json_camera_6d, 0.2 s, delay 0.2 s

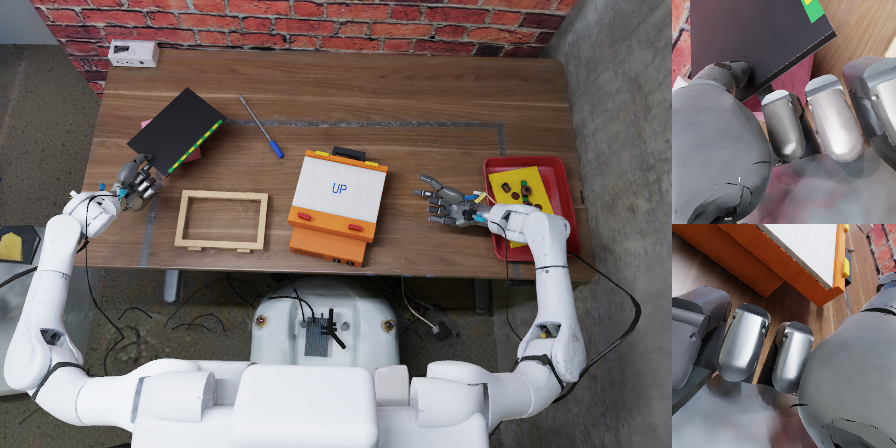R 221 -92 1275, -92 -38 12, 1 -31 -95, 92, tips -33 -105 249, -33 -214 250, -3 -137 150, 18 -140 143, 34 -152 127. L -496 -179 1275, 47 -80 37, -2 41 91, 5, tips -39 159 232, -40 170 232, -19 146 142, 0 150 132, 19 159 122. Camera 1306, 1 -32 -95
{"right": {"position": [0.221, -0.092, 1.275], "rotation": [-0.401, 0.869, -0.289, 0.005, -0.313, -0.950], "gripper": 0.092, "thumb": [-0.033, -0.105, 0.249], "index": [-0.033, -0.214, 0.250], "middle": [-0.003, -0.137, 0.150], "ring": [0.018, -0.140, 0.143], "little": [0.034, -0.152, 0.127]}, "left": {"position": [-0.496, -0.179, 1.275], "rotation": [0.881, 0.438, -0.179, -0.017, 0.408, 0.913], "gripper": 0.005, "thumb": [-0.039, 0.159, 0.232], "index": [-0.040, 0.170, 0.232], "middle": [-0.019, 0.146, 0.142], "ring": [0.000, 0.150, 0.132], "little": [0.019, 0.159, 0.122]}}

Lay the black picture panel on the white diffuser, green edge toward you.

{"right": {"position": [0.221, -0.093, 1.275], "rotation": [-0.400, 0.870, -0.290, 0.006, -0.314, -0.950], "gripper": 0.094, "thumb": [-0.033, -0.106, 0.249], "index": [-0.033, -0.214, 0.250], "middle": [-0.003, -0.137, 0.150], "ring": [0.018, -0.140, 0.143], "little": [0.034, -0.152, 0.127]}, "left": {"position": [-0.443, -0.176, 1.262], "rotation": [0.802, 0.557, -0.216, -0.032, 0.401, 0.915], "gripper": 0.000, "thumb": [-0.039, 0.159, 0.232], "index": [-0.040, 0.170, 0.232], "middle": [-0.019, 0.146, 0.142], "ring": [0.000, 0.150, 0.132], "little": [0.019, 0.159, 0.122]}}
